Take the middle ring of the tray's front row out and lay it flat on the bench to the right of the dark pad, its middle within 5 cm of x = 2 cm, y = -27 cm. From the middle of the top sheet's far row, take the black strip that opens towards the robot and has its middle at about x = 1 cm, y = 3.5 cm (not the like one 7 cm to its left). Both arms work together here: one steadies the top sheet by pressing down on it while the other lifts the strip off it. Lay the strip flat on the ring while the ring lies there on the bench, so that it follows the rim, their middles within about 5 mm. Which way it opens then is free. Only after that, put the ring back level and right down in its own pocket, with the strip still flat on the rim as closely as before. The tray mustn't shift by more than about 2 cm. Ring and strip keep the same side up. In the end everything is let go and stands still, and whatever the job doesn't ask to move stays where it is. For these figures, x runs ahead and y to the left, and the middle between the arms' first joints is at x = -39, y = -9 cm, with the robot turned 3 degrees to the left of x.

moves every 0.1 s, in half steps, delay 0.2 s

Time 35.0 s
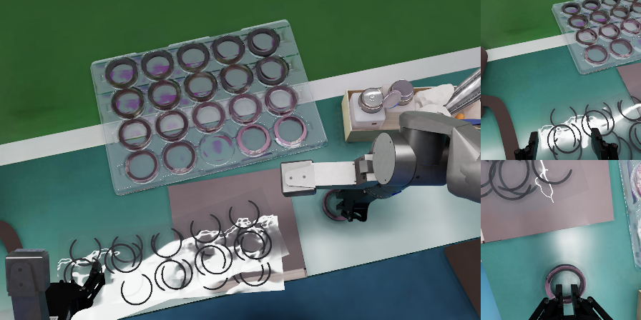C570 R543746321482598506500494600010e614639282 L438731292500565576600500501070e439700162

R500512500
R500512500
R500512502
R502508500500500500517
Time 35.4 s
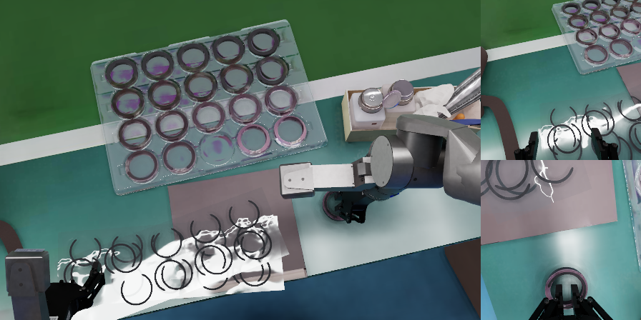C570 R542748320482598506500494600010e614640283 L438731292500565576600500501070e439700162

R502502500500500500517
R502502500500500500512
R502502500500500500506
R502502500500500500506
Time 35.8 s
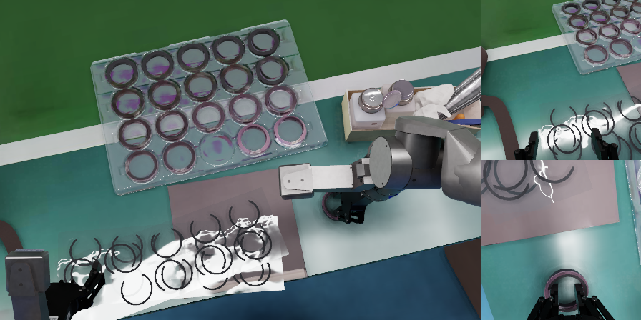C570 R542749321481598506500494600021e614640283 L438731292500565576600500501070e439700162

R504502501500500498506
R504502501500500498506
R504502501500500500506
R504500501500500500506
R504502501500500498506
R504502501500502498506
R504502501500502498506
R504500501500500500506
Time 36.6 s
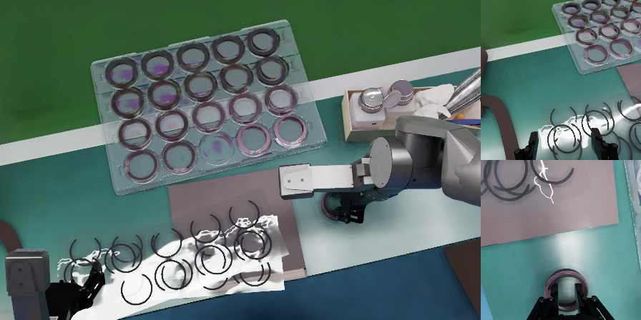C570 R542749321481598506500494600021e614640283 L438731292500565576600500501070e439700162

R502488498500500500506
R502476498500500500506
R498462502500500500506
R495452505502500500506
